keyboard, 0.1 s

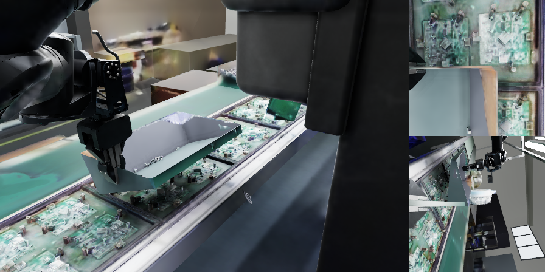R 304 303 1047, -92 3 -39, -38 19 91, 7. L -177 337 582, 6 100 1, 58 -4 81, 3. Camera 450, 0 40 92, 100 0 0

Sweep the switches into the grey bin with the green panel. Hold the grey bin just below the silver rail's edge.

R> a2 w7 k5 e4 j2 x7 L> a21 f3 w17 i1 j2 x3
